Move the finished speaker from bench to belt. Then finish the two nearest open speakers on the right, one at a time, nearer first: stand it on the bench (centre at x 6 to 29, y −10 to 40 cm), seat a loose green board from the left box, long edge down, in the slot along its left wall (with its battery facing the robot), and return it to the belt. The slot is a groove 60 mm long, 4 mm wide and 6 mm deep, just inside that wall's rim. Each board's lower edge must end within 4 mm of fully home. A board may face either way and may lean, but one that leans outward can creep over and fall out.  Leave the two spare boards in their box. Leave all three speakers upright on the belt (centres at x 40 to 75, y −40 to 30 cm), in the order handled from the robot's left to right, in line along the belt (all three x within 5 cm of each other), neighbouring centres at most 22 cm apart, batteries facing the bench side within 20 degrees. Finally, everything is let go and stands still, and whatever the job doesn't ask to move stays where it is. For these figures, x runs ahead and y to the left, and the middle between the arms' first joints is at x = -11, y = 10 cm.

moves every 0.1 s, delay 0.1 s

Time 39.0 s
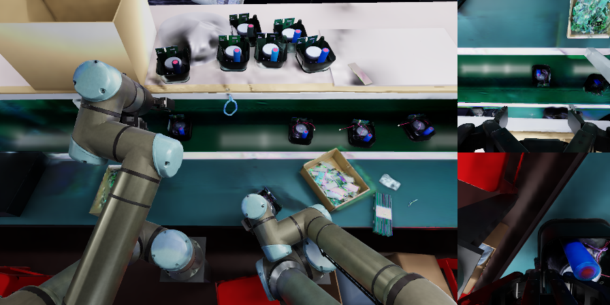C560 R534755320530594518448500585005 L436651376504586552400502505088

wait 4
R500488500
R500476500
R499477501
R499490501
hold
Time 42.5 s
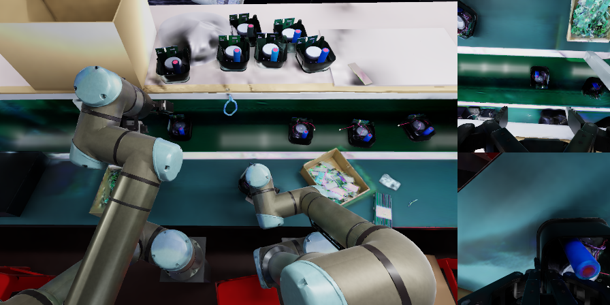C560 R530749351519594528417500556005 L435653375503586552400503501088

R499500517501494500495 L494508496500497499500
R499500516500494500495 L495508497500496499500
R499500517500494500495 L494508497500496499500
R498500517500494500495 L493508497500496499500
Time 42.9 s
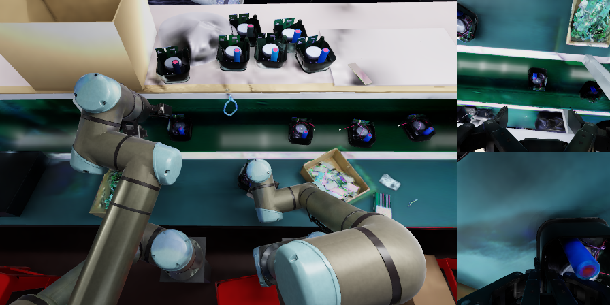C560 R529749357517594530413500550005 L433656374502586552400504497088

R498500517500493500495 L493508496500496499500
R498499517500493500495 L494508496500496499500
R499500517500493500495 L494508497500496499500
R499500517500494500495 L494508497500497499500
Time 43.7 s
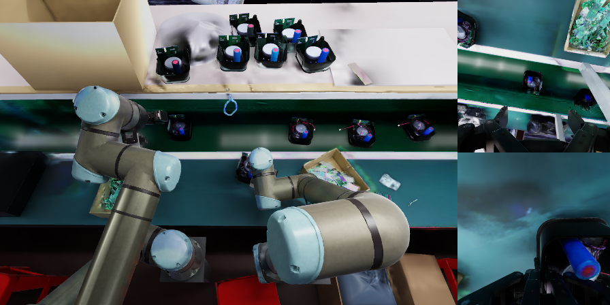C560 R527749369512594532406500535005 L429662371500586552401506489088

R499500516500494500495 L494508497500496499500
R499500517500493500495 L494508497500497499500
R499500518500493500495 L494508497500497499500
R498500517500494500495 L494508497500496499500
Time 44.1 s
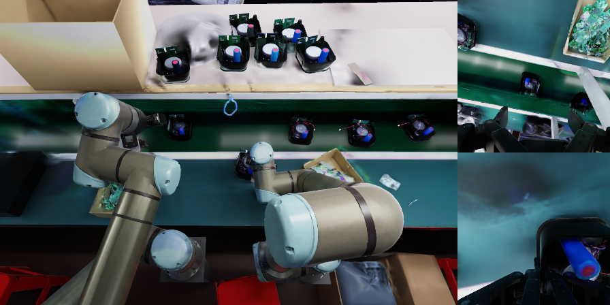C560 R527749375509594533404500527005 L427665370499586551401508485088

R498500516500495500495 L494508496500496499500
R498500516500495500495 L494508496500496499500
R498500517500494500495 L494508496500497499500
R498500517500495500495 L495508497500497499500
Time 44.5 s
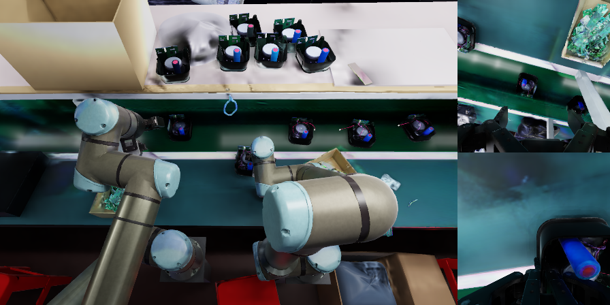C560 R526749381507594533402500520005 L425668369498586551402509480088

R498500517500495500495 L494508497500496499500
R499500516500495500495 L493509497500496499500
R499500517500494500495 L493508497500496499500
R498500517500495500495 L494508497500497499500
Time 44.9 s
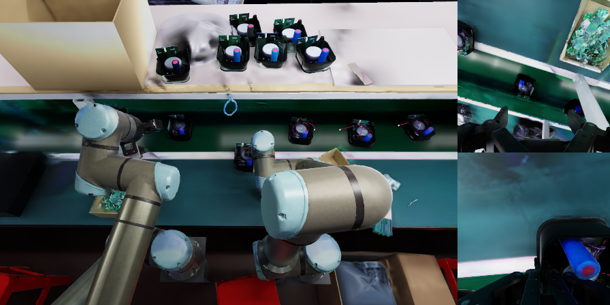C560 R525749387505594534401500513005 L423671368497586551403510476088

R498500517500496500495 L495508496500497498500
R498500516 L494508496500496498500
R498500516500497500495 L494508496500496499500
R497500516 L494508497500496499500
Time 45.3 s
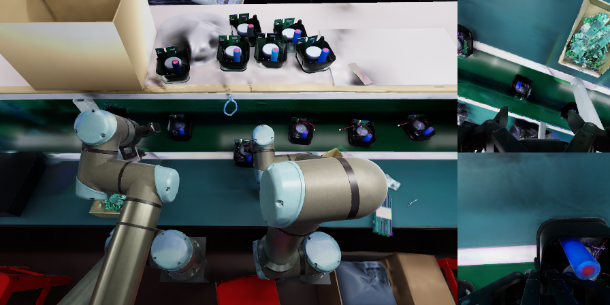C560 R524749393503594534400500508005 L421674366496586551405512472088

R497500516500497500495 L494508497500497499500
R497501516500498500495 L494508497499496499500
R497501516500497500495 L494508496499496499500
R497500516500497500495 L494509496499496499500
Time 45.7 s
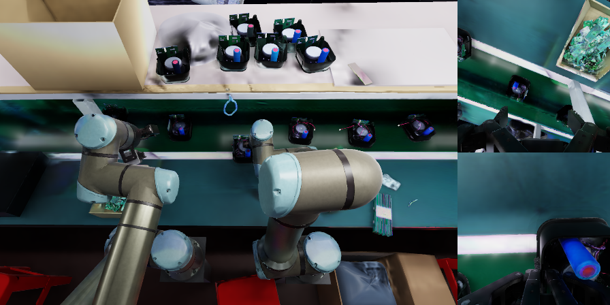C560 R522749399502594534400500505005 L418677365495586550406513467088

R497500516 L495508496
R497500516 L496506498500498499500
R497501516 L496505498500498499500
R496501515 L496505498500497499500
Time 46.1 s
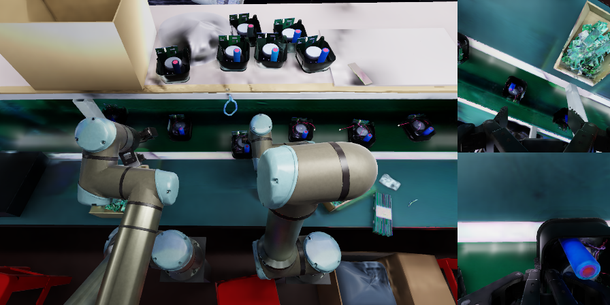C560 R521749405501594534400500503005 L417679364494587550407514465088

R497501515 L496506498
R497500516 L496505498500498500500
R497500516 L496505498500498500500
R496500516500499500495 L497505497500497500500
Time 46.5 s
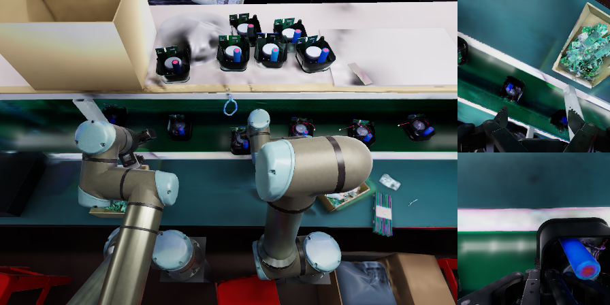C560 R520749410501594534400500503005 L416681363493587549408514463088

R496501515 L497504498
R496501516 L498503498
R496501516 L498503499500499499500
R496500516 L498504499
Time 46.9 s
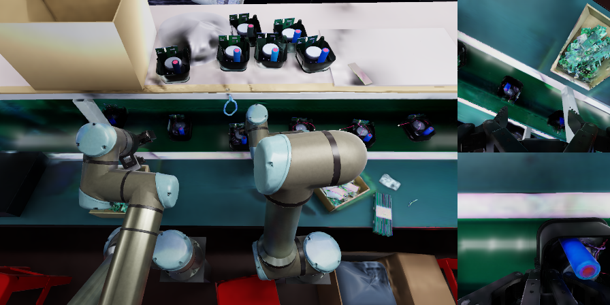C560 R518749416501594535400500502005 L415682363492587549409514460088

R497500515 L497503499
R497500515 L498504499499499500500
R497501516 L498503499
R496501516 L498504499
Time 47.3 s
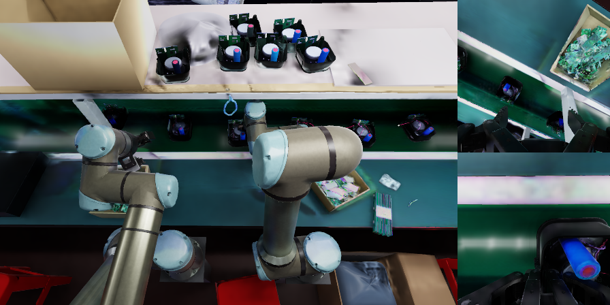C560 R517749422501594535400500502005 L414683362493587549410515460088

R497501510 L499502499
R498501508 L498503499500498500500
R498501509 L498504498
R498501512 L496505498500497499500
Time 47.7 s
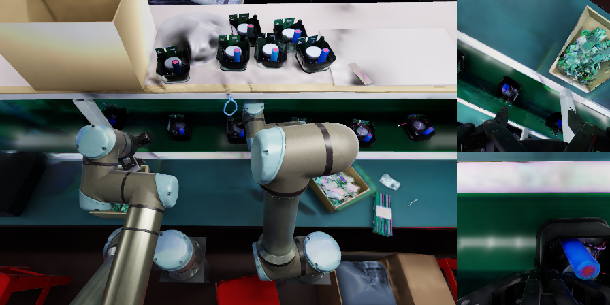C560 R516749426501594535400500502005 L413684362492587549410515458088

R498501511 L497504498
R498502509 L497504498
R498501508 L498505498499499500500
R498501507 L498504499
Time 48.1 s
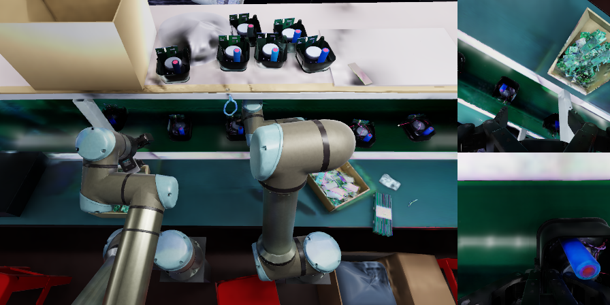C560 R515750430501594535400500502005 L413686361492587549411516456088

R499501505 L498502499500498500500
R499503504 L498503499
R499503504 L497503499500498499500
R499503505 L498503499
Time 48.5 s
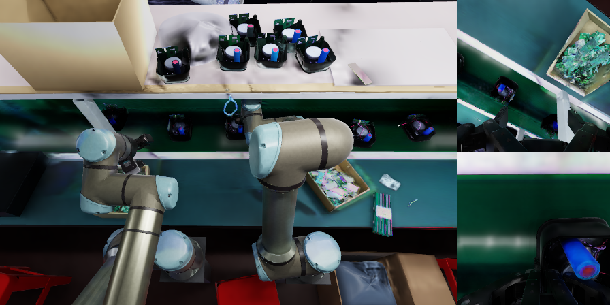C560 R515750432501594534400500502005 L412687361491587548412516455088

R499503504 L498503499
R499504503 L499502499
R499503503 L498502499500499500500
R500502503 L498502499
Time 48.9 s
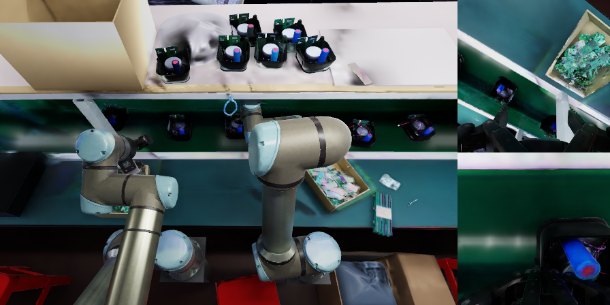C560 R514752433501594534400500502005 L411687361491587548413516454088

R500502502 L498502499
R500503502 L499502499500499500500
R500503501 L499502499
R500503501 L499502499
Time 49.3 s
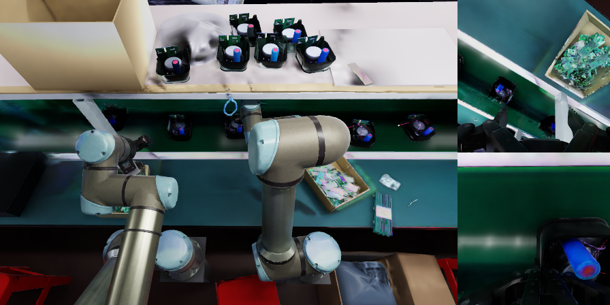C560 R514752434501594534400500502005 L411688360491587548413516453088

R500502500 L498502499499499500500
R500503500
R500503500 L499501499
R500504500 L499501500
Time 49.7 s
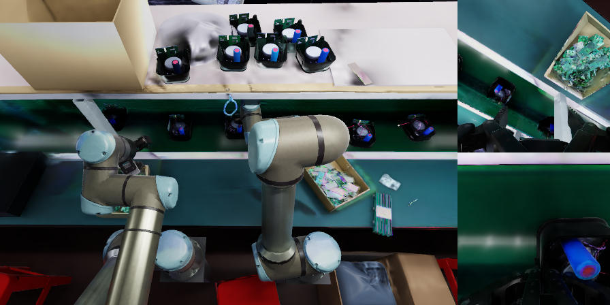C560 R514753434501594535400500502005 L411689360490588547414516452088

R500504500 L498501499500499500500
R500504500 L498502499
R500503500 L499502499
R500502500
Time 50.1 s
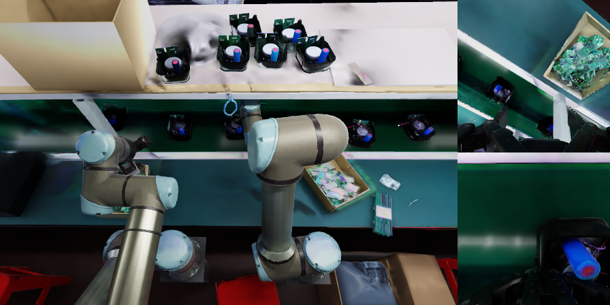C560 R514754434501594535400500502005 L410689360490588547414516452088

hold
hold
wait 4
R500500500500500500514 L500500500500499500479
R500500500500500500511 L500500500500499500479
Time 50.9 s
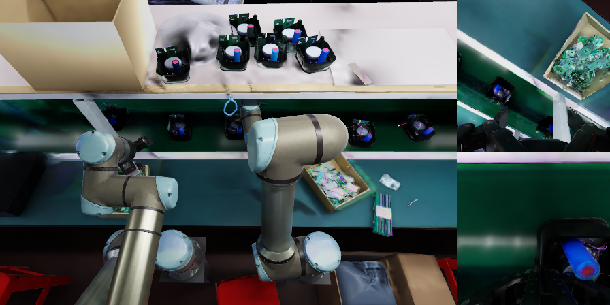C560 R514755434501594534400500502005 L410689360490588547414516452087

R500500500500500500511 L500501500500500500480
hold
hold
hold
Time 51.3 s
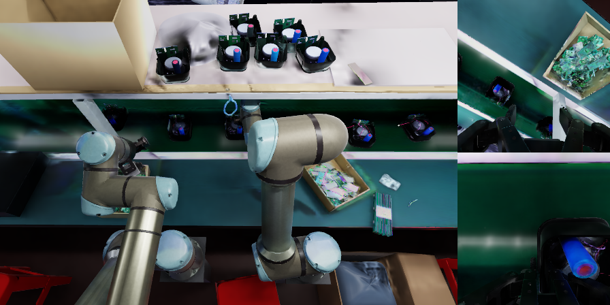C560 R514755434501594534400500502015 L410689360490588547414516452067

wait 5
R500494500502500500500 L499501500500499499500
R500488499504500500500 L498502499
R500483499505500500500 L498503499
R500482499505500500500 L498503498501499500500
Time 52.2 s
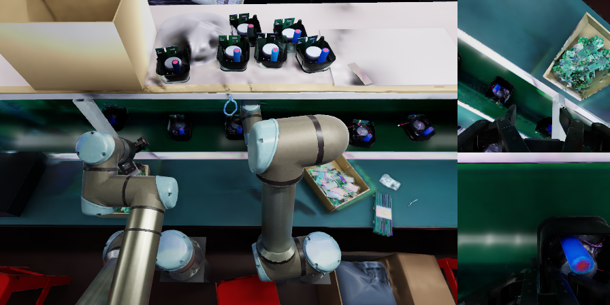C560 R514752434501593537400500502015 L410690360490588547415517451067

R500486500504500500500 L498503499
R501486499506500500500 L497502498501498500500
R501486498508500500500 L498503499
R502482497509500500500 L497504498500498499500
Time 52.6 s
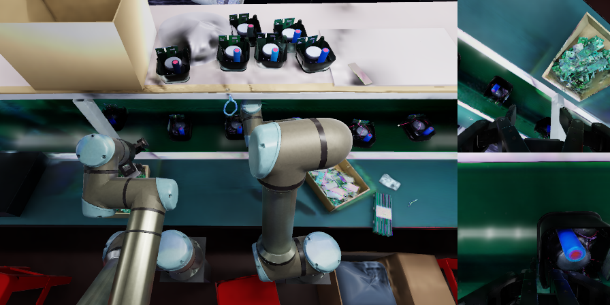C560 R514747434501590543400500502015 L409691359490587547415517450067

R502482498509500500500 L497504498500498499500
R501486499507500499500 L497503498
R504488498508500499500 L497504499501498500500
R506488497509500499500 L496505498501497500500
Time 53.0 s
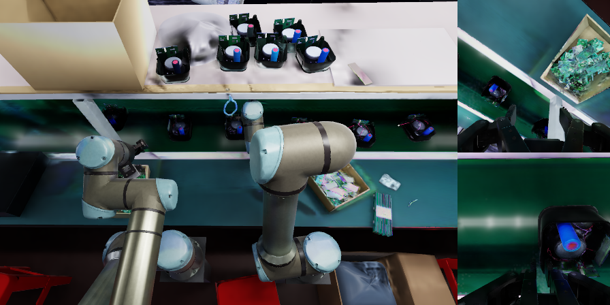C560 R515742433501585552400500502015 L408692359489588547417518448067

R511488496508500500500 L495507497501496499500
R514491497506501500500 L494508496501496499500
R517495497 L493509496501496499500
R517498497 L493510496501496499500
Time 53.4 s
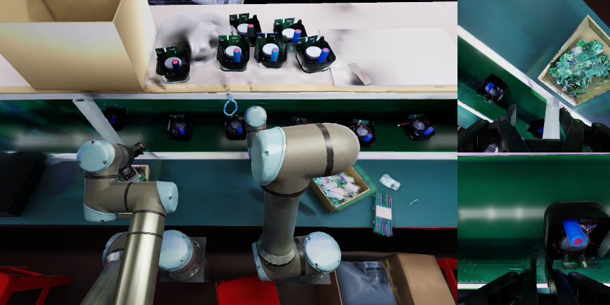C560 R518738432501580560400500503015 L406695357488587547419519444067

R517499497 L492510496501496499500
R517499497500501500500 L493510495501496499500
R517499497 L493510495500495499500
R517499497 L493510496500495498500
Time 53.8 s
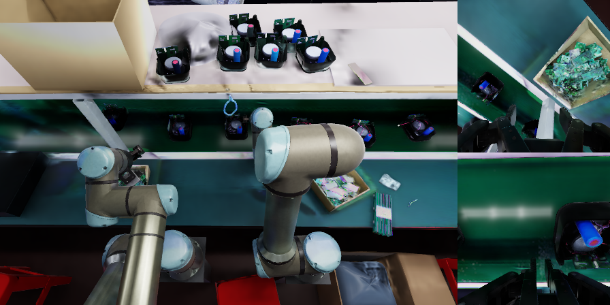C560 R524738431502580560400500504015 L404699356487587548422520441067

R517499497500501500500 L492510496501495498500
R517499497 L493510496501496499500
R517499497 L493510496500496499500
R517500497 L493509496500496499500
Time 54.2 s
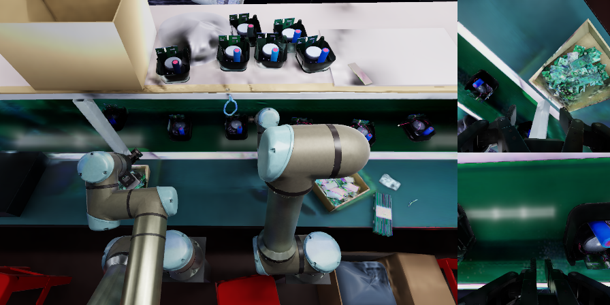C560 R530738431503580560400500505015 L401702354485587547426522436067

R517499498500501500500 L493510495500496499500
R517499498 L493510495500496499500
R517499497 L492509496500495499500
R517500496500501500500 L492510496500495499500
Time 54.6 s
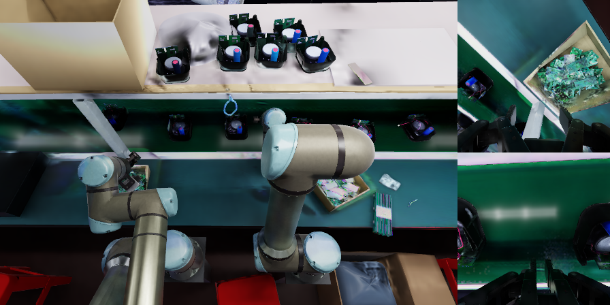C560 R536738430503580560400500506015 L399706353484587546430523433067

R517499497 L493510496500495499500
R516499498 L493510495499496499500
R517499498501501500500 L493510496499495499500
R516500497 L493510496499496499500
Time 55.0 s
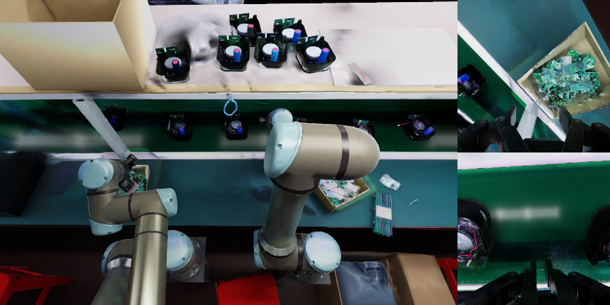C560 R542739429504580560400500507015 L396710351483588545434523429067

R517499497 L493511496499495499500
R517499497500501500500 L493510495498495499500
R517499497 L493510495498495499500
R517500497 L492510495499495499500
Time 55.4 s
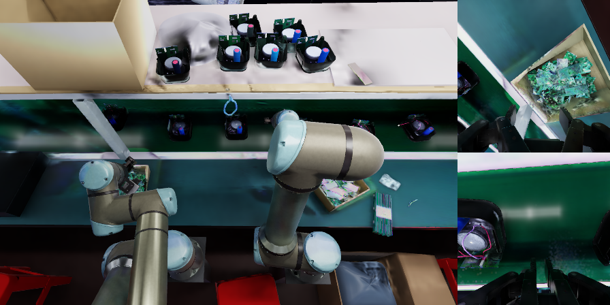C560 R548738428504580560400499508015 L394713350481589542439523424067

R517500497500501500500 L492511495499496499500
R517499497 L493510496499496499500
R516499497 L493510496498495500500
R516499497500501500500 L493510496498495500500
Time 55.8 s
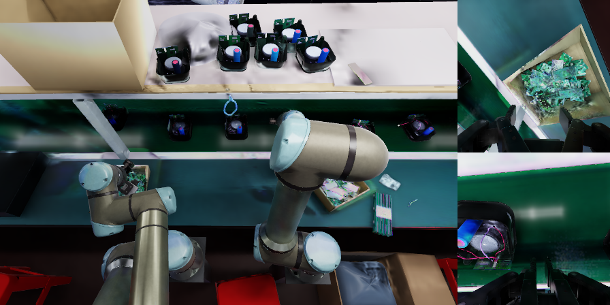C560 R554739427505580560400499509015 L391717348480590539443522421067

R517499497 L493510495497495500500
R517499497 L493510495497495499500
R517500497500501500500 L493510495497495499500
R516500497 L493510496498495500500
